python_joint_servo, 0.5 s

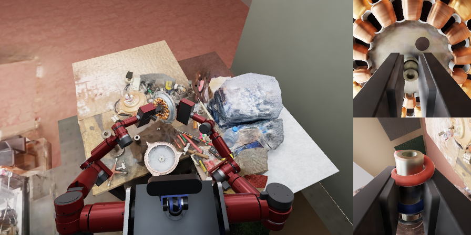R joints 150 -113 70 49 48 -32 -106, 627 -10 328, 60 79 -6, -33 18 -92, 15. L joints -131 -86 142 -101 -23 52 85, 568 69 365, 57 -74 -35, -7 38 -92, 11. Camera -87 0 1315, 53 -3 -85, -6 -100 0
right.servo_j([2.612, -1.977, 1.226, 0.864, 0.840, -0.564, -1.855])
right.gripper.move(0.015)
left.servo_j([-2.282, -1.507, 2.485, -1.763, -0.407, 0.907, 1.492])
left.gripper.move(0.011)

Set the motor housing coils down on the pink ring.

right.servo_j([2.597, -1.980, 1.176, 0.899, 0.780, -0.514, -1.937])
right.gripper.move(0.012)
left.servo_j([-2.133, -1.467, 2.464, -1.829, -0.307, 0.711, 1.588])
left.gripper.move(0.000)
